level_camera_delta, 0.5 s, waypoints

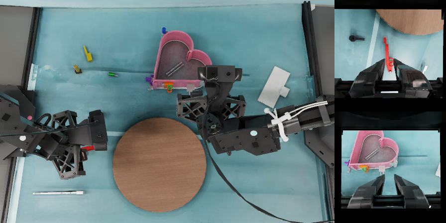R 124 693 248, 1 71 70, 100 0 -2, 21. L -177 758 117, 26 96 5, 22 -1 -98, 18. Camera 815, 4 96 27, 100 -4 0

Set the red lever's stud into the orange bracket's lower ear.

R500500500500500500499 L502523506501498502501
